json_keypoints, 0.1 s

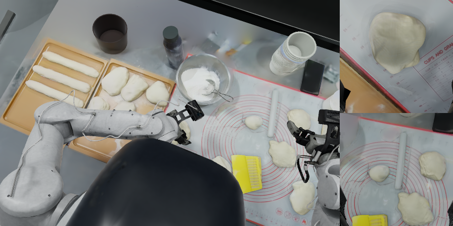R 455 -348 291, 78 21 -59, 25 -97 -2, 120. L 336 21 84, 27 -22 -94, -63 -78 0, 119. Camera 160 -5 1024, 23 9 -97, 36 -93 0
{"right": {"points": [362.0, -373.5, 362.3, 437.6, -280.0, 292.6, 473.0, -415.6, 290.0]}, "left": {"points": [303.9, 47.1, 196.4, 292.6, -33.3, 83.9, 379.8, 75.2, 83.7]}}

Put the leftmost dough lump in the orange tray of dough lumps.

{"left": {"points": [306.1, 45.4, 193.3, 291.8, -32.5, 79.2, 379.4, 76.6, 79.5]}}
